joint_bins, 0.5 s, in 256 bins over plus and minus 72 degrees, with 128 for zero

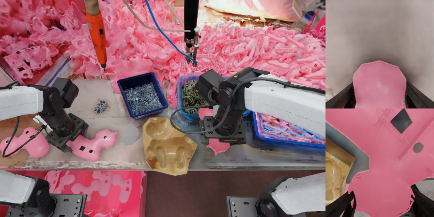R joints 36 81 55 -66 0 37, 175 -181 89, -3 -2 -100, -1 -100 2, 71. L joints -9 84 40 -46 0 -70, 204 277 16, -1 0 -100, 87 -48 -1, 61. Camera -93 -26 648, 57 1 -82, 2 -100 -1

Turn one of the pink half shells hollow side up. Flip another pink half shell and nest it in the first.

119 124 121 131 128 83 169 128 128 128 128 128 128 146
